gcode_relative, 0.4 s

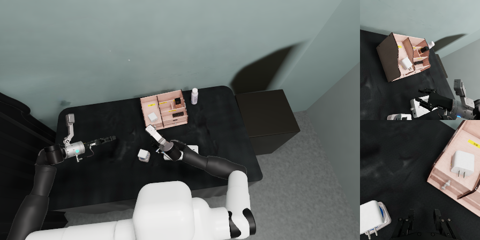R 472 93 115, 57 41 -71, 66 -74 10, 35. L 432 299 285, 43 -74 -52, -27 -66 70, 62. Camera 24 -38 1240, 45 -2 -89, -9 -100 -2

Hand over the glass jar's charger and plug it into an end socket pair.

T1 G91 G1 X-43.4 Y9.7 Z3.3 A-0.6 B3.0 C14.0 S50.4
T2 G91 G1 X0.0 Y0.0 Z0.0 A0.0 B0.0 C0.0 S62.1
